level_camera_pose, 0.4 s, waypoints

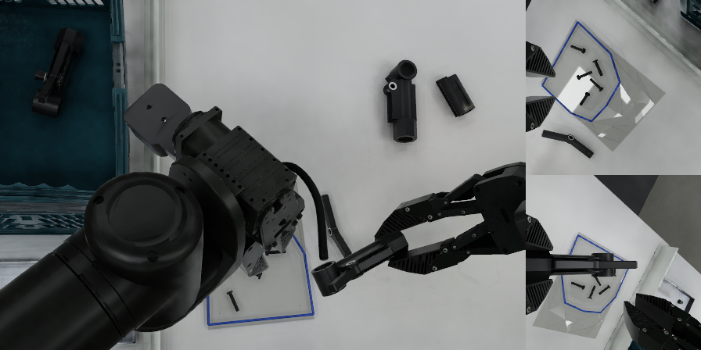R 334 728 145, -61 77 -17, -48 -19 85, 30. L 182 724 132, 32 95 -5, 67 -19 72, 20. Camera 846, 23 93 28, 97 -24 0
R583682286439577483452481585030 L545681283532595495567481572020

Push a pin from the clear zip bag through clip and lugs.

R583682286439577482451481585000 L551694281522597491537500593021
